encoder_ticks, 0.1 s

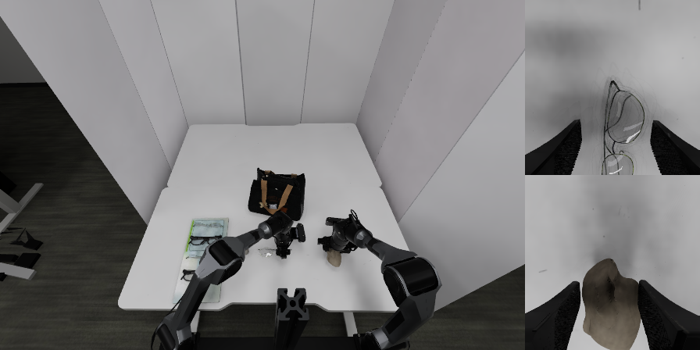R joints 13 97 -56 -8 45 29, 314 -234 79, 15 -2 -99, -14 -99 0, 52. L joints -46 131 -106 3 64 40, 337 -32 41, 4 -5 -100, -100 -5 -4, 62. Camera -126 27 973, 69 2 -72, 1 -100 -2
2195,3150,1413,1959,2564,2376,52,1520,3535,837,2077,2776,2502,62

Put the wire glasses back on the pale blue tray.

2195,3150,1413,1959,2564,2376,41,1518,3561,830,2077,2784,2493,62
